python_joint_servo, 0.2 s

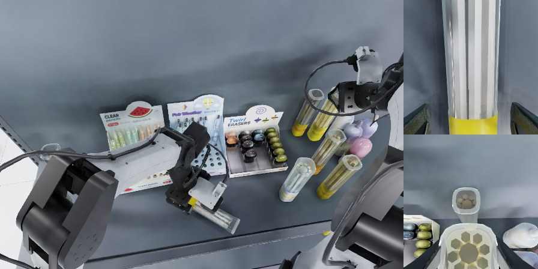R joints -41 96 86 -43 -30 -30, 379 -451 230, 72 3 -69, 0 -100 -5, 38. L joints -43 120 83 -53 15 88, 253 -62 20, -17 -19 -97, -76 65 0, 67. Camera -25 -35 708, 58 -10 -81, -17 -99 0
right.servo_j([-0.717, 1.667, 1.497, -0.752, -0.526, -0.519])
right.gripper.move(0.038)
left.servo_j([-0.746, 2.091, 1.451, -0.928, 0.258, 1.536])
left.gripper.move(0.067)

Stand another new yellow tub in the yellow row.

right.servo_j([-0.682, 1.659, 1.346, -0.518, -0.490, -0.481])
right.gripper.move(0.000)
left.servo_j([-0.756, 2.095, 1.434, -0.910, 0.255, 1.519])
left.gripper.move(0.066)
